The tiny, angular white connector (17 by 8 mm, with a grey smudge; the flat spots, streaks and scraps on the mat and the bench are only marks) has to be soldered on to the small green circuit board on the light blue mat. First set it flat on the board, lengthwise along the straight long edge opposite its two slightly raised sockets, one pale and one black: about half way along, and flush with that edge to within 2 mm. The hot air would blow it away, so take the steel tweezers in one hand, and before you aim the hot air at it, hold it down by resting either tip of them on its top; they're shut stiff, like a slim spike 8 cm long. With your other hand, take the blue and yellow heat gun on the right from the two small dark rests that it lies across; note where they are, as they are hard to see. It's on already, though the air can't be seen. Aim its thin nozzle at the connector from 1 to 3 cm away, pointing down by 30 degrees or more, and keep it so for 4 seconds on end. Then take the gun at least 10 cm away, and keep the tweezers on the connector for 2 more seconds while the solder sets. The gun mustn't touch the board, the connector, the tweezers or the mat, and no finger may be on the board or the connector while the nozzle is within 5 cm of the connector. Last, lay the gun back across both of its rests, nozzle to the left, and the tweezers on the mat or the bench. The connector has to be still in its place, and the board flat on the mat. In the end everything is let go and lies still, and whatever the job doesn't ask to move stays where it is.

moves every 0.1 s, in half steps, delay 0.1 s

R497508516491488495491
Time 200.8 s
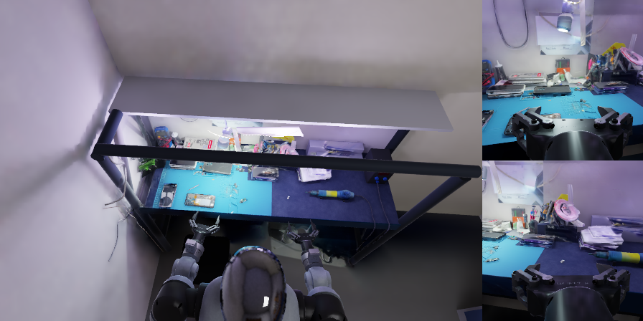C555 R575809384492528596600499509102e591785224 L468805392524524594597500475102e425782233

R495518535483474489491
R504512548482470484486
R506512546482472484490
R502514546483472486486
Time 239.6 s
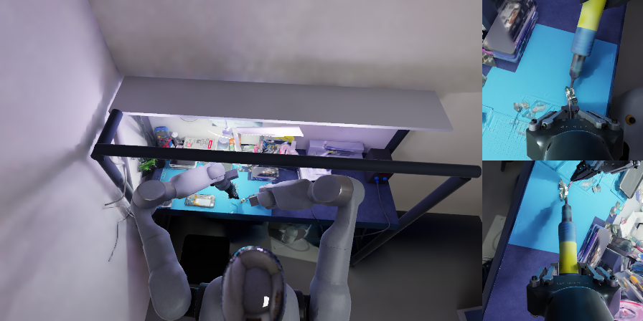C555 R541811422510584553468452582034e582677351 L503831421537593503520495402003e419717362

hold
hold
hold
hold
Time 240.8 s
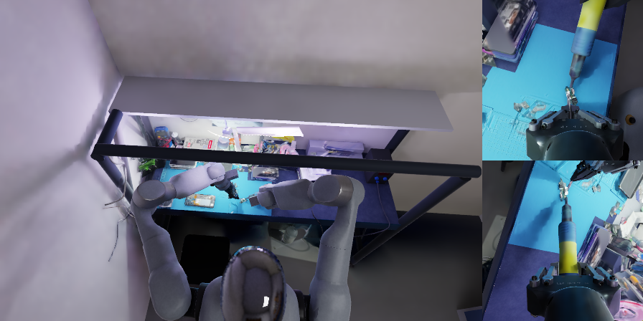C555 R541811422510584553468452582034e582677351 L503831421537593503520495402003e419717362

hold
hold
hold
hold
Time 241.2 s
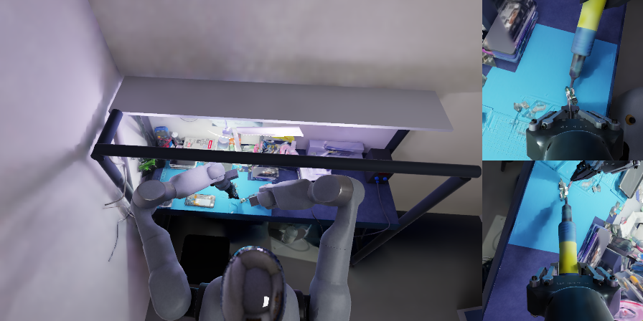C555 R541811422510584553468452582034e582677351 L503831421537593503520495402003e419717362

hold
hold
hold
hold
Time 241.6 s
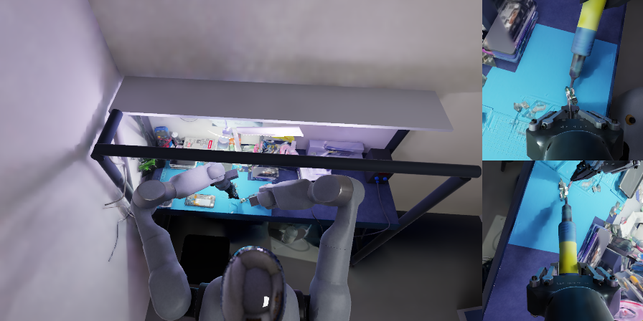C555 R541811422510584553468452582034e582677351 L503831421537593503520495402003e419717362

hold
hold
hold
hold
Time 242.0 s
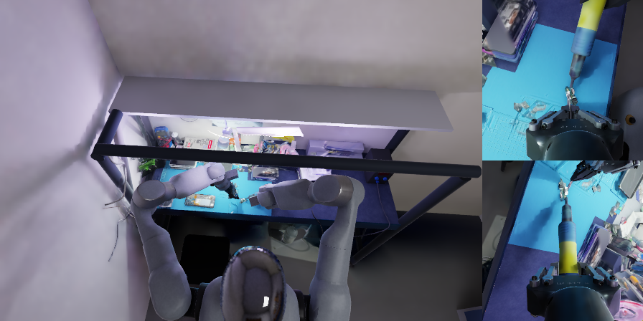C555 R541811422510584553468452582034e582677351 L503831421537593503520495402003e419717362

hold
hold
hold
hold
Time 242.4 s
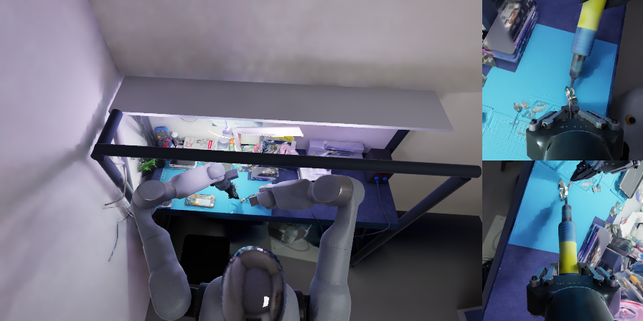C555 R541811422510584553468452582034e582677351 L503831421537593503520495402003e419717362

hold
hold
hold
hold
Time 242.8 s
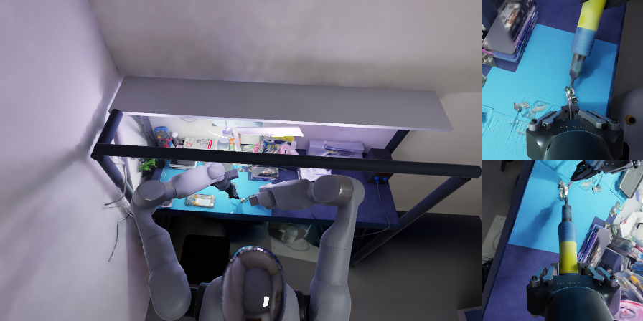C555 R541811422510584553468452582034e582677351 L503831421537593503520495402003e419717362

hold
hold
R530504503497502508490
R559508505493502515490
R583512505493506515490
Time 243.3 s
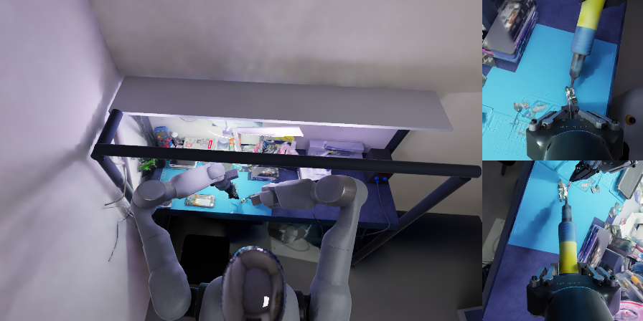C555 R547812423506586551471452583034e587677350 L503831421537593503520495402003e419717362

R552508501495504509490
R548508500495502511490
R555508505495500514490
R583512507493506515490
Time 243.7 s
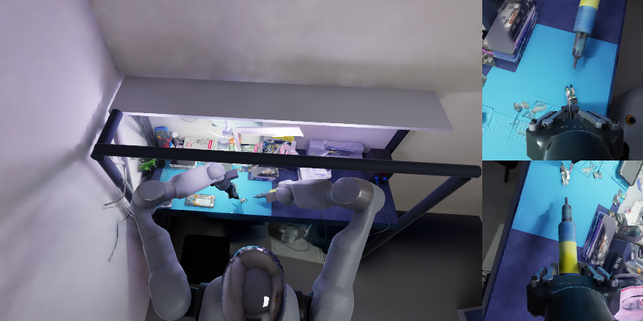C555 R558814424499588548477453585034e598677346 L503831421537593503520495402003e419717362

R553508505495504511490
R549506506495504511490
R555508505493502515490
R579512509493504515490e568526472
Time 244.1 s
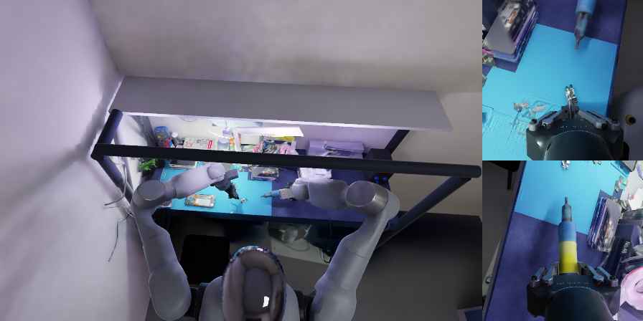C555 R569815425491589544483455588034e608679342 L503831421537593503520495402003e419717362

R555508507497504510490e548522480
R549510504495504511490
R552512501493502515490
R579516507493506515490
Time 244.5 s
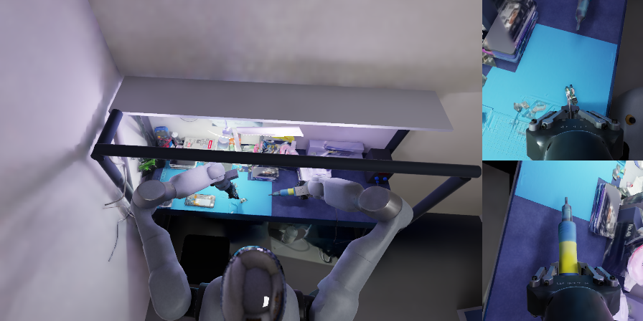C555 R580816426484590541488457589034e617683338 L503831421537593503520495402003e419717362

R555512503495504511490e539528482
R551510505497504510490e537530483
R553510505495502516490
R575514507493504515490
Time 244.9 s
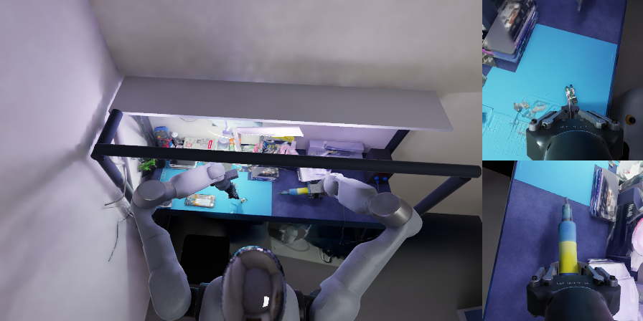C555 R592818427476589538494459591034e624689334 L503831421537593503520495402003e419717362

R555512505495504509490
R551510505495504511490
R555512503493502517490
R579514509493504515490e529556491
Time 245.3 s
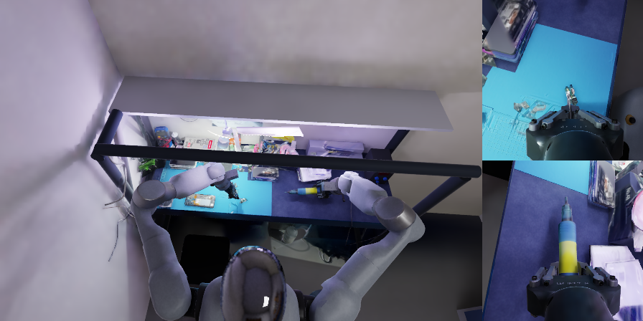C555 R603820427468588535499463593034e628695333 L503831421537593503520495402003e419717362

R553510507497504508490e519540492
R549506510497504510490
R553508507493502517490
R575514509495504514490
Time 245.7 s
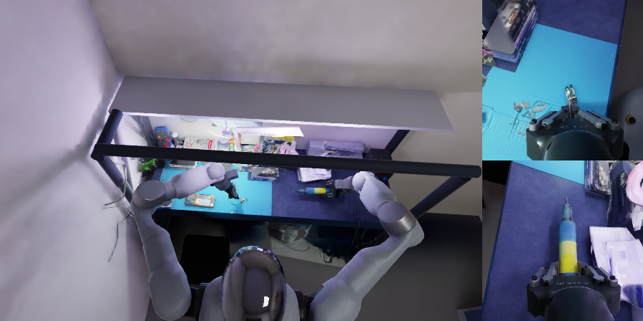C555 R614822428461587531504468595034e631703332 L503831421537593503520495402003e419717362

R557512507497504508490
R539520505498502504490
R524524504498500504490e504550502
R524528500498500504490e504552500
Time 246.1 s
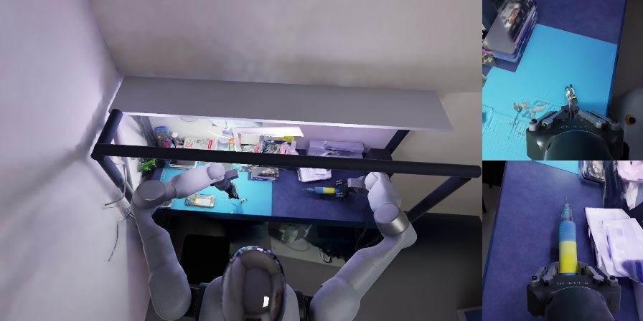C555 R624825429458586530506470595034e631713334 L503831421537593503520495402003e419717362

R520522502501502506490
R518518500
R512516499
R504510502
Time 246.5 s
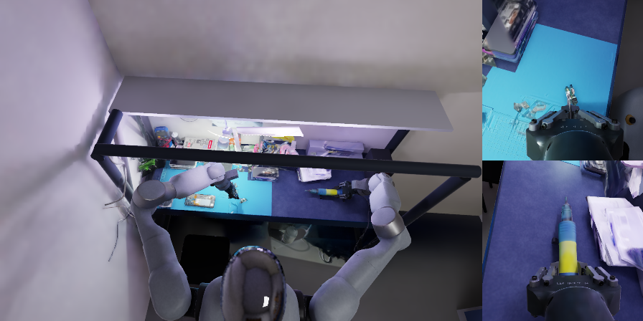C555 R628829430456585531508470595034e631720334 L503831421537593503520495402003e419717362

R500510500
R498514498e502524496
R496516498e502528496
R498516498
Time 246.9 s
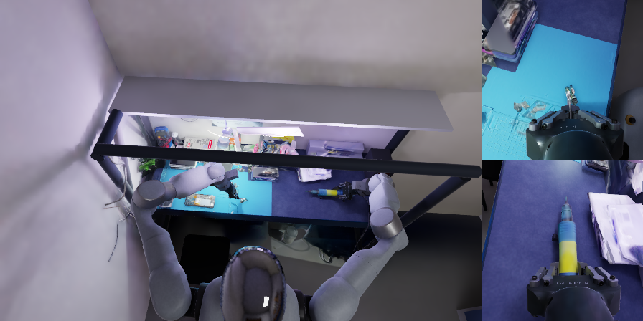C555 R628831430456585530507470595034e631722335 L503831421537593503520495402003e419717362

R500510498
R498506498
R494502499
R494502499
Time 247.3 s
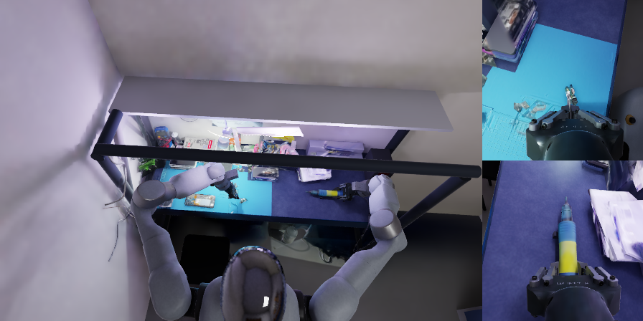C555 R629832430457585531508470595034e631724334 L503831421537593503520495402003e419717362

R494502499
R494502499
R496502498
R496500498
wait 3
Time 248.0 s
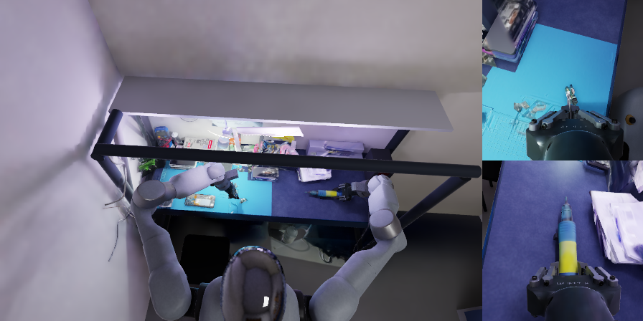C555 R628832429456584530508470595034e631725335 L503831421537593503520495402003e419717362

hold
R500500500498500502526 L500492500
R502500500498500502526 L500484500
R504500502500502500523 L498484502503500490498
R502500496500500500508 L494490505506498479498e464496481
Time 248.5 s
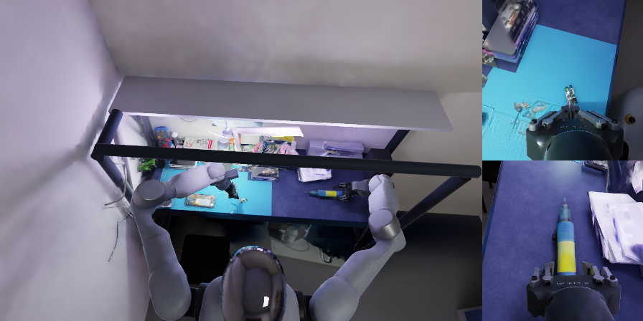C555 R628832430455584531508470595058e631725335 L504829421540592504519495402003e417717361

R503494494 L486502505507498471498e451508474
R507492493 L486506503509500469498
R517476486 L484506505509498467498
R524460480e527484467 L488506503509498467498
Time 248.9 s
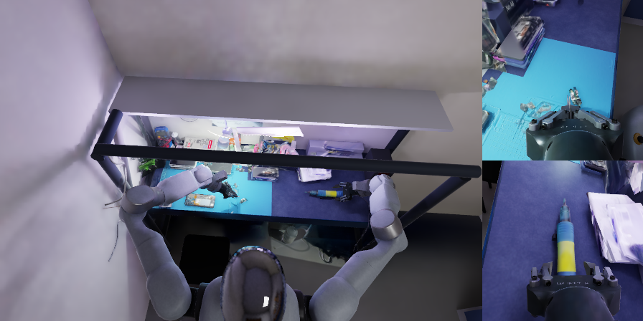C555 R629830429455584530508470595059e633723333 L501829423559580510519498402003e409720356

R519470488e524492474 L490504503504498482498
R510470495 L489504507505498486498
R509472487 L497496508508500479498
R519470486 L484506505504498482498
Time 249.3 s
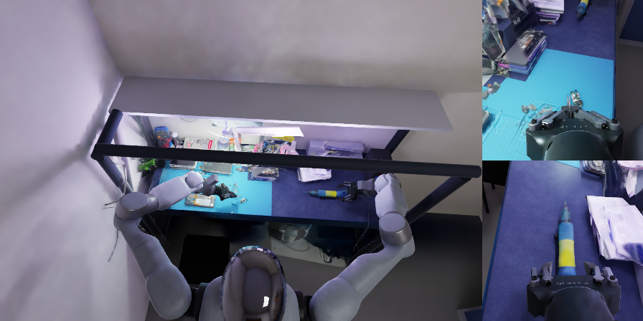C555 R633822426455584531508469595059e636720329 L499830423572569514519499402003e403726352

R513482491 L488504505501498488498
R505496493 L495502509505498484498e491530487
R502500496 L493508509506498479498
R502502496e505510491 L484516503503498490498
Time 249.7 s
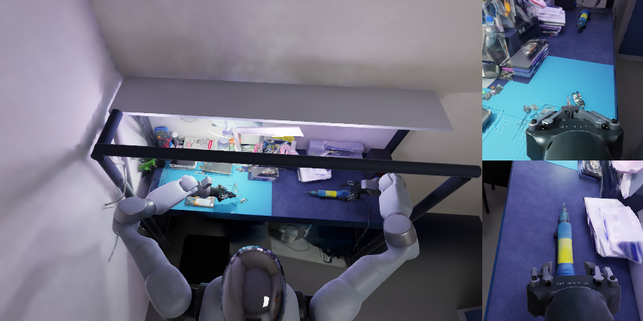C555 R634820426455584531508469595059e638719327 L499832424579560515520499402003e402731350

R502502496e505512491 L491510507
R500502496 L499506508
R501504494 L500512504
R502504496 L500514502
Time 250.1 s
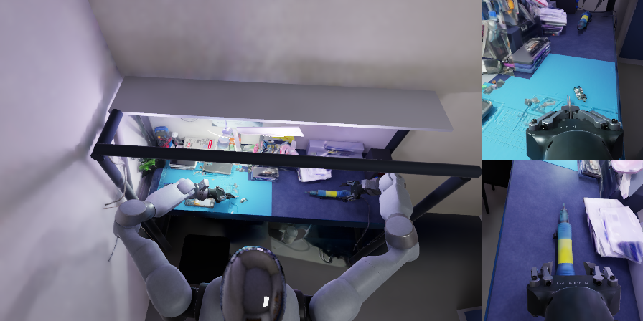C555 R634820425455584531508470595059e638720326 L498834424579559516520500402003e402733350

L500512502
L498506502
hold
hold
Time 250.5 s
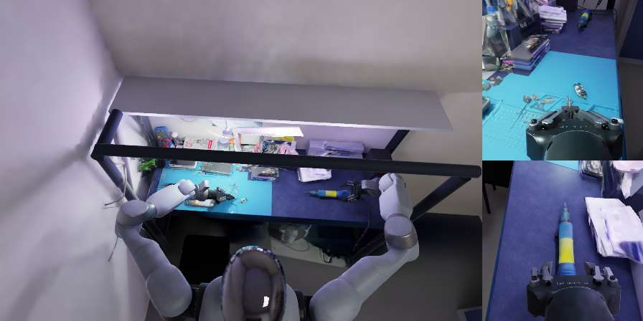C555 R634821425455584530508470595059e638720326 L498835425579559516520500402003e402734350

hold
L500498502500500498516
L500498500500500498516
L500500500500500500513
